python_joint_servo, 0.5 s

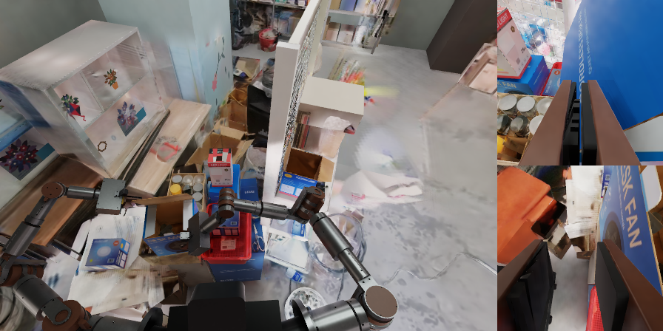R joints -9 97 25 -73 79 70 -9, 307 181 479, -7 65 -76, 99 10 0, 24. L joints 16 22 -35 -86 -136 72 58, 488 387 547, 9 -88 -47, -100 -10 0, 2. Camera -72 -57 1453, 62 -4 -78, -6 -100 0
right.servo_j([-0.163, 1.690, 0.436, -1.274, 1.381, 1.220, -0.159])
right.gripper.move(0.024)
left.servo_j([0.284, 0.376, -0.605, -1.495, -2.369, 1.257, 1.006])
left.gripper.move(0.002)

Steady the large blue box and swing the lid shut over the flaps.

right.servo_j([-0.221, 1.352, 0.487, -1.694, 1.438, 1.291, -0.075])
left.servo_j([0.327, 0.284, -0.588, -1.694, -2.315, 1.184, 0.938])
left.gripper.move(0.001)
